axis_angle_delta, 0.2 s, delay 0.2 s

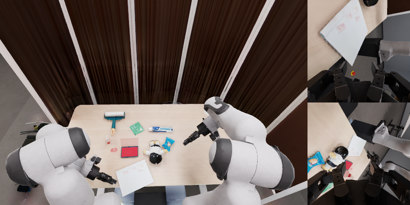R 367 -216 250, -33 75 -57, -59 31 74, 56. L 197 224 83, -26 -83 -50, -21 -46 86, 56. Camera -105 19 1128, 67 -4 -74, -2 -100 3

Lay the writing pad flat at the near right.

right position: 1.6 0.7 -2.2; rotation: 0.56 0.62 -0.55 23.1; gripper: 5.6
left position: -2.6 0.2 -2.4; rotation: -0.39 0.18 0.90 21.5; gripper: 5.6
